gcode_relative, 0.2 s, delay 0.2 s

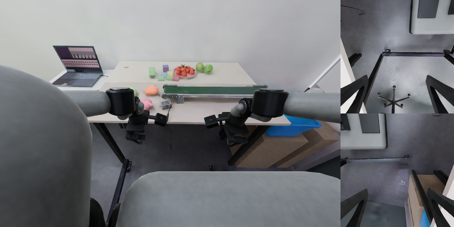R 348 -180 88, -1 0 -100, 100 0 -1, 89. L 362 180 87, 1 1 -100, -100 2 -1, 90. Base. Camera 64 59 515, 70 0 -72, 0 -100 0

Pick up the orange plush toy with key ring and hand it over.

T1 G91 G1 X6.5 Y-7.5 Z24.8 A-0.8 B-0.7 C-0.8 S89.3
T2 G91 G1 X28.7 Y6.2 Z42.4 A0.5 B-0.7 C0.6 S89.3
